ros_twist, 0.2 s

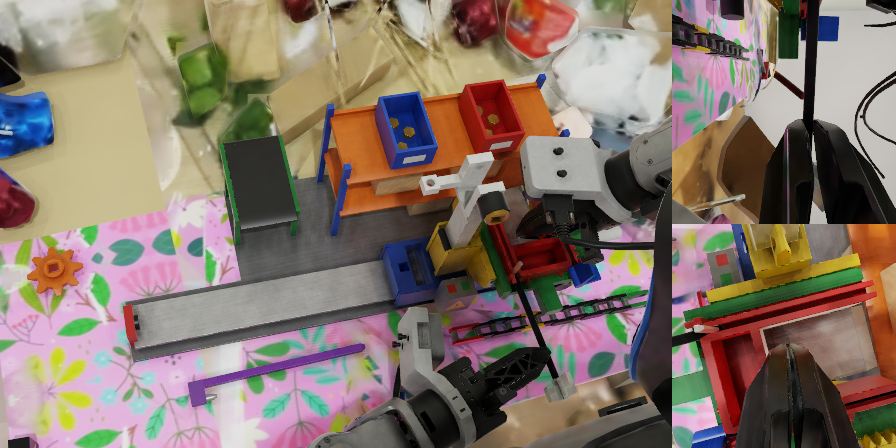R 255 -125 93, 14 49 -86, 96 -26 0, 0. L 141 -89 84, 25 -97 -5, -1 -6 100, 5. Camera 20 194 715, 40 -21 -89, -28 -95 10

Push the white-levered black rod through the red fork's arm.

right_twist: {linear: {x: 0.000, y: 0.000, z: 0.000}, angular: {x: 0.00, y: 0.00, z: 0.00}}
right_gripper: {position: 0.000}
left_twist: {linear: {x: 0.023, y: -0.001, z: 0.000}, angular: {x: 0.00, y: 0.00, z: 0.00}}
left_gripper: {position: 0.000}
